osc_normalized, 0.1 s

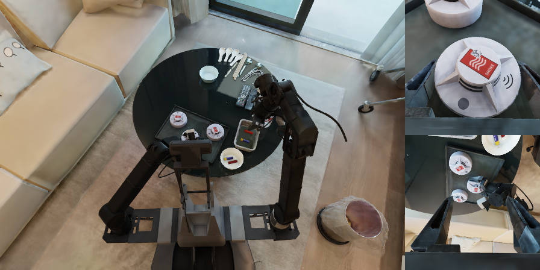R 338 -217 328, 13 25 -96, -96 27 -6, 68. L 422 46 30, 86 19 -47, 21 -98 0, 96. Camera -144 -14 1129, 47 -1 -88, -2 -100 0

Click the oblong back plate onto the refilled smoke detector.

[0.000, 0.000, 0.000, 0.000, 0.000, 0.000, -0.39, 0.002, 0.001, 0.006, 0.000, 0.000, 0.000, -0.09]
